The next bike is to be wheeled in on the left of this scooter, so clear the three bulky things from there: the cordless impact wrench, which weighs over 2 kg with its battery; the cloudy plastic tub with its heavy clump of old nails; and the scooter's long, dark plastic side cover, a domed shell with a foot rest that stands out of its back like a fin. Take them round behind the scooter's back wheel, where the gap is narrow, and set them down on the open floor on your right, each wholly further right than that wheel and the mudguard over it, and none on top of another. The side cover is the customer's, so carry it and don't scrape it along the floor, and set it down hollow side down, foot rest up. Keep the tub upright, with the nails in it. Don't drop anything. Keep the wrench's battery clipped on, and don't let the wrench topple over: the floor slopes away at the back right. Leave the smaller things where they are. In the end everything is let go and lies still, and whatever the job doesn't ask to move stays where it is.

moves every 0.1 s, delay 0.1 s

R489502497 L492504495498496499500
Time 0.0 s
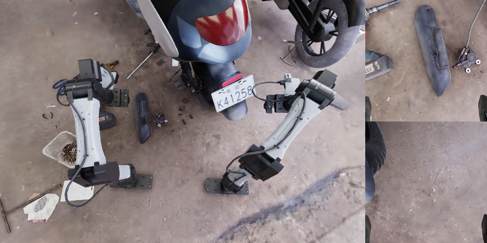C562 R593660350500589546600501498098 L429660360505589545600496495098

R478504494500499500500 L483508490497493498500
R462505490501498499500 L470515480493486497500
R454502487503498498500 L462519472491482496500
R453501486505499498500 L459521466490480494500
R457502487505501498500 L459522463490480494500
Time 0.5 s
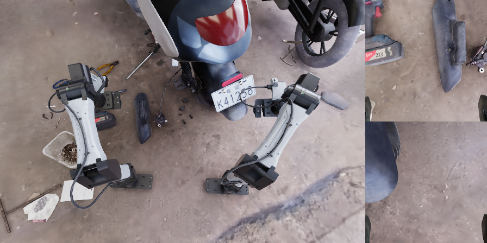C562 R578664347498589545600501504098 L415666354498592538598495517098

R461504489505501499500 L460523462490481493492
R463506490504501500500 L462523462491482493492
R465506490504501501500 L462525463491482492484
R465506489505501501500 L462527464490482491488
R465506489505501501500 L462528465490482491482
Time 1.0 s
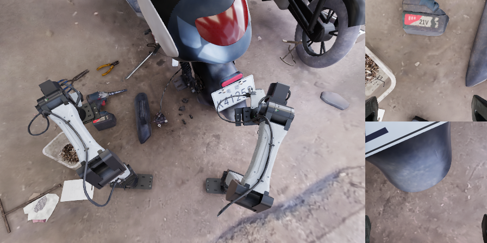C562 R560667342495588548600500509098 L394675340493596526587493549080

R464506489505500502500 L462528465490482491488
R465506490505500502500 L462527464491482492482
R465506490505500503500 L460527464491482493488
R463507492506500504494 L459527464491482494486
R461506493506500505494 L459528463492481494491
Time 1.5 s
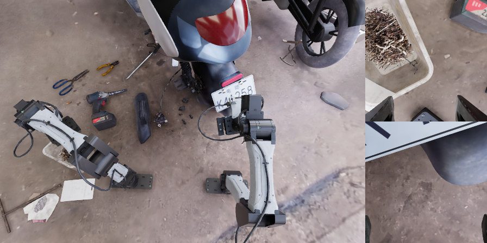C562 R542671336488585551598502520096 L376686326497599513569493572053

R459506496506501505493 L459526463492481495495
R459505500506502505500 L459524464493481496500
R461505505506504505495 L463518469494483497500
R463504509506506504500 L468515473495485498500
R463503514505507504495 L476510478496488498500
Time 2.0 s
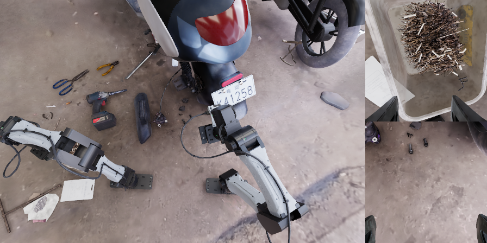C562 R524675332479583552595505530087 L359696314501600504549496587048

R462505518504507503500 L482508482496490498500
R463506521503507502495 L490504488497493499500
R463505521504507502500 L496502493498496499500
R461505523504507502495 L500499496499497499500
R459500524505506503500 L501499497
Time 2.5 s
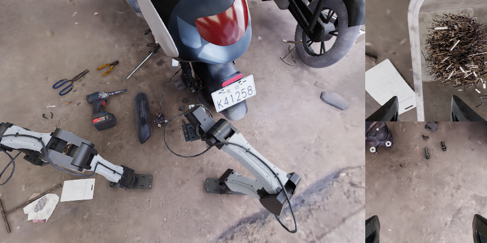C562 R508683338482585550596503529081 L354699310500600502543498590048

R453500528506506503494 L502499497
R446500530507506503500 L502499497
R441503531507506503500 L502499497
R439504532508506503500 L503499497
R438506533509507504500 L503501498
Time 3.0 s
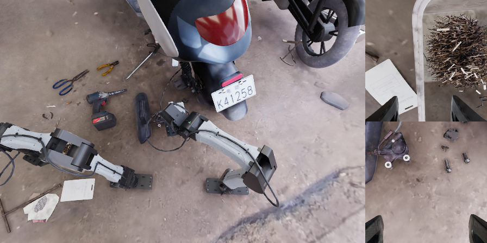C562 R487690347486585550596500526075 L354698309500600502541498591048

R438506533510507504500 L503501499
R438508532511507504500 L502501500
R438509531512507504500
R439511530512507504500
R440512530513507504500
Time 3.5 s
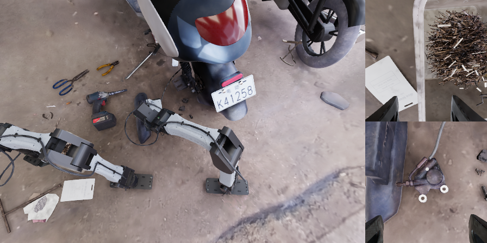C562 R463699358489582557597498523075 L355699309502600501541498591048

R447510527513506504500
R454508524512506504500
R465503520511505504500
R471500517510505503500
R482496512508504503500
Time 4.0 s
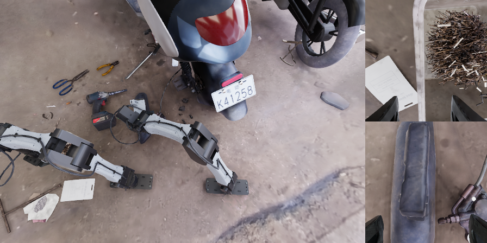C562 R446707366489576564598498519075 L355699309502600501541498591048

R489494508506504502500
R495493505505503502500
R496493505504503501500
R497494504504503501500
R497495504504502501500
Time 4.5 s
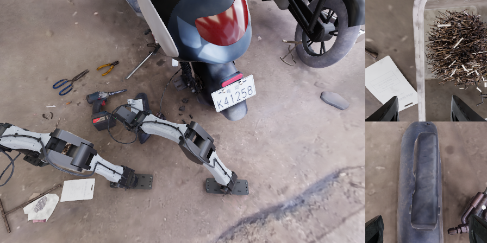C562 R444706367489574567598499517075 L355699309502600501541498591048

R498497502503502500500
R498499502
hold
hold
hold
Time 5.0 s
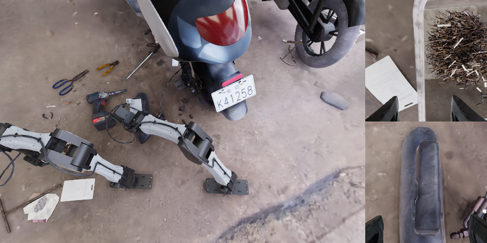C562 R443705368490572569599498516075 L355699309502600501541498591048

hold
R499505507500501500500 L498508500
R497510515500502500500 L496516500500501500500
R496516522 L495525500
R496520526499503500500 L497533499
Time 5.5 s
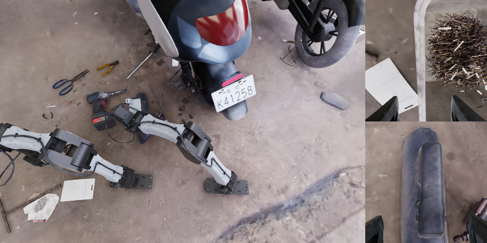C562 R441708370491572569599498515075 L354700309501600502541498591048

R499520528 L497536499
R499519527 L497535499500502500500
R498518523 L496532500
R496517520 L496530500
R495511514 L496522500
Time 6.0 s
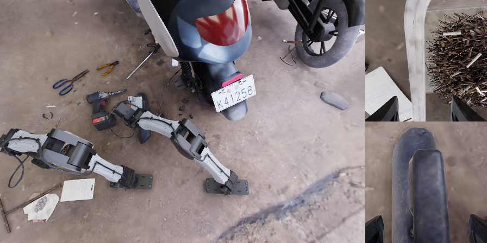C562 R442716379495571570599497511075 L354712309502600501541498591048

R496506509499497501500 L498515499
R497501504499497502460 L499509499500501500460
R497499503499497502460 L501507499500501499460
R498500503499498502460 L503507498499501498471
R499501502498498501464 L504507498499501498492
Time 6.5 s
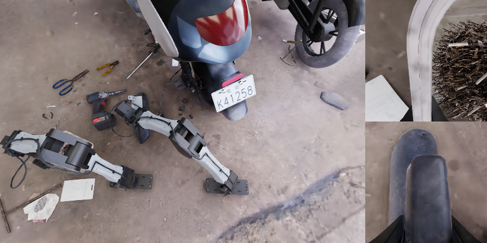C562 R441717381494571570599497511030 L352714309500600501541499591007

R499501501498498501470 L504507499500501498494
R499501501499498501470 L504507499500501498494
R499501500499499501470 L504506499500501498494
R498489501500500503490 L502497500500501499494
R497477502502500504490 L500488500501501501494
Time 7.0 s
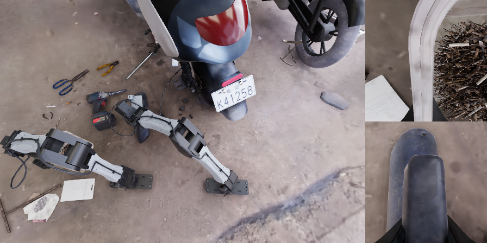C562 R441717382493571570599498513030 L352714309500600501541499591006

R497468502501500503490 L500479500
R498460501501500503490 L501470500
R498454500 L502462499500501500494
R501453501503501501490 L502457501
R502460501504502501490 L502464502
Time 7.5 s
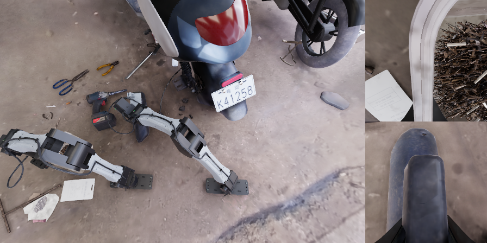C562 R440712381491574567599499515030 L352708308500600498542502591006

R502466502505502501490 L503474503503500500494
R503475502505502501490 L505482503503500499494
R502477503505502501490 L504483503503500500494
R501476504506502502490 L501483504503500501494
R500475504506503502490 L499482504504500502494
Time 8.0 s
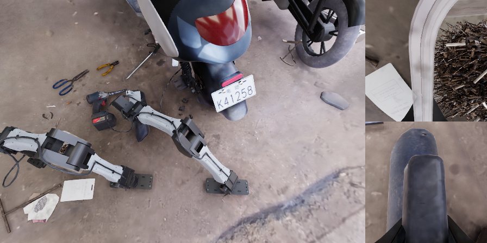C562 R440710380492575566599498515030 L353706308502600497542501591006

R500475504506502503490 L499484504504500503494
R500476505506503503490 L501489504503500502494
R502482504505502502490 L503493504
R501484503504502502490 L503493504
R500486502503501502490 L501493503
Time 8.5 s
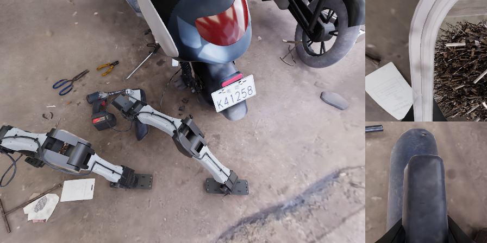C562 R441706382493573568599497513030 L353704308502600499542500591006

R499489501502501502490 L499493503502500502494
R499494501 L499494502
L498497501
R500502500
R500503499
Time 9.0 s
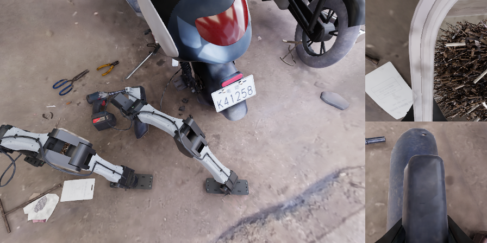C562 R441703382492571570599499512030 L353702309501600501542499591006

R500503499
R500503499
R500503499
R500503500
R500503499
R500503499
R499503499
R500503500
R500503500
R507496494497497498490
R514488488496494496490
R522480480494490494490
R527474475492487493490
R530472474492486492490
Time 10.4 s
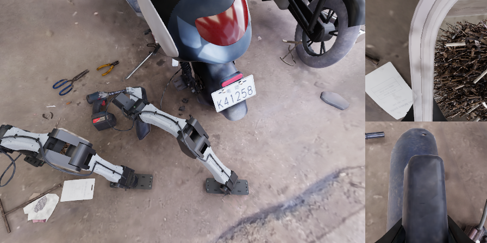C562 R445697378490573567598497518030 L353702309501600501542499591006

R532477475491485491490
R534486475490485490490
R535492474489484488490
R535495473488484488490 L509498505500504500494
R535494472488483488490 L519496510499508499494
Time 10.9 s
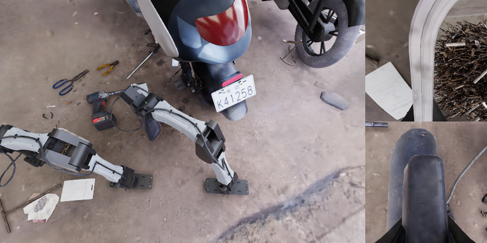C562 R457684370486578561594492532030 L353702309501600501542499591006

R537495471488483488490 L537491518499516499494
R538495471488482488490 L554486524499522498494
R540498470487481488490 L566483526499527498494
R541501470487480487490 L569483524499528498494
R544506468487479488490 L570489522498528497494
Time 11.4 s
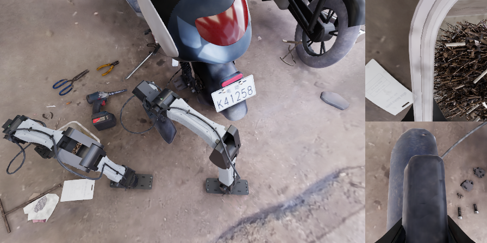C562 R472676361483584551586487549030 L368696318498600502565500576006

R546510466487479488490 L570494521497528496494
R545515465488479490490 L569498520497529495494
R542517466489479493490 L568500519496529496494
R538523467491479495490 L568503516496530496494
R534526469492480498490 L568504514496530497494
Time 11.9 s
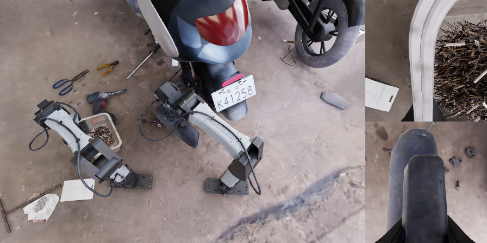C562 R491676350482589541574485565030 L394692330498600503590500543006

R529529471494482500490 L568506510495530497494
R524529474496483503490 L567507508495529497494
R520530477498484505490 L566509505495528498494
R519531478499485507490 L565510503495527498494
R518532481499486508490 L564511498495527499494
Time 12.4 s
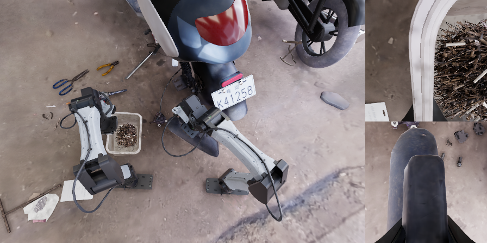C562 R507685339477589538565485574030 L422692337500600503600500496006

R518532483500487509490 L562511495495527499494
R518530486500488510490 L559511491495526500494
R519528488500488511490 L556510490495525501494
R520526489500490512490 L553511488496523501494
R521525489500491512490 L550511488496521501494
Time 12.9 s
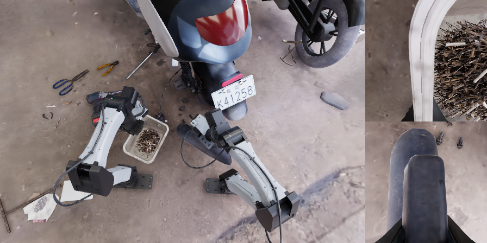C562 R523696334469585542565487575030 L448692336502600502588499453006

R520522487499492513490 L547512490496518502494
R519519487498493513490 L546513491496517502494
R518515487497495513490 L547512492498516502494
R518514485495497514490 L548509493499516501494
R520512484494500514490 L553509493500517500494
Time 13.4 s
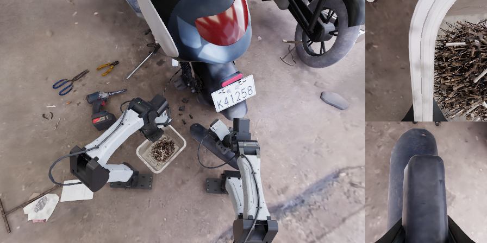C562 R540701332469581549574488566030 L468696330500600498569499428006

R522509484494502515490 L557510492500518500494
R521505486494503515490 L558518490500517500494
R521503489494505516490 L557524488500517501494
R520496494497505515490 L541533492500510500494
R521491499500505514490 L526538496501505500494
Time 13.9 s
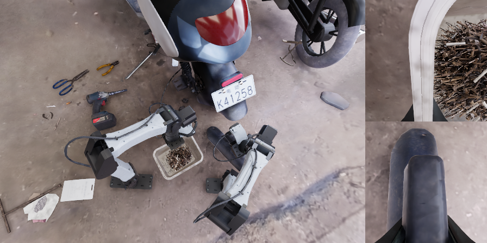C562 R559705327477584549587496549030 L490702324499600498546499411006

R521490503501505513490 L511535500
R522492506501506513490 L501532501
R508493506502502513490 L499523500500499503494
R495494505503499513490 L499516500
R485495504504497513490 L499512500
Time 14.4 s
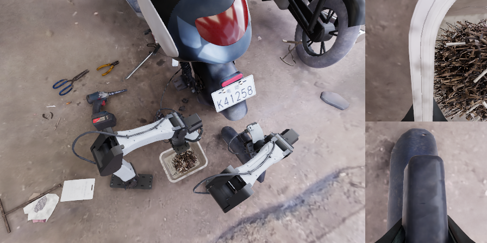C562 R573703327482585549592497539030 L493709324502600499545498411006

R482496504503497513490 L497511499500499503494
R482497504503497514490 L496510498500499503494
R482497504503497514490 L495509498500499503494
R483496505504498513490 L496506499500499503494
R486494504504498510490 L498503500
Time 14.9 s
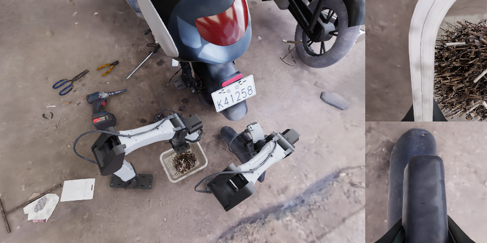C562 R571704327477584548591502541030 L493712324500600499546499411006

R490494504504499507490
R493495504503499505490
R496497503502500503490
R498499502
hold
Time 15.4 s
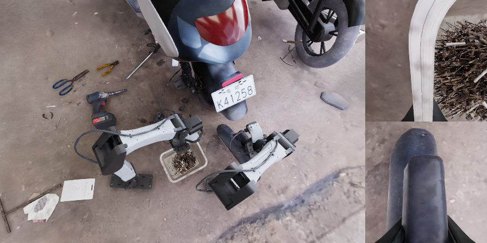C562 R569702328471581551591506542030 L493712324500600499547499412006

hold
hold
hold
R515499504500504500490 L499504499
R530498508499509500490 L499508499
R545497514499512500490 L498512498499500501494
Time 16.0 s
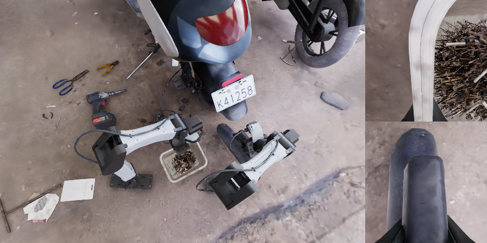C562 R571702329471581551592508539030 L492713324499600499547499412006

R551497518499514499490 L497514498498500502494
R557497522500515498490 L496514498
R562497525500517498490 L495512498499500503494
R566498528500518498490 L496509499500500502540
R569499530500519497490 L497507501500500501540
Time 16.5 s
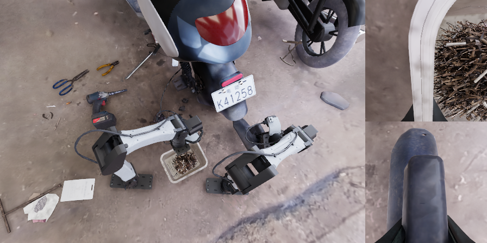C562 R592700337479580556597510522030 L493714324501600498547498412018

R570499531500519497490 L498506501500500501530
R570499531499519496490 L498505502
R571500530499520496490 L498493502
R572501530499520495490 L498482502
R572502531500521495490 L498461502
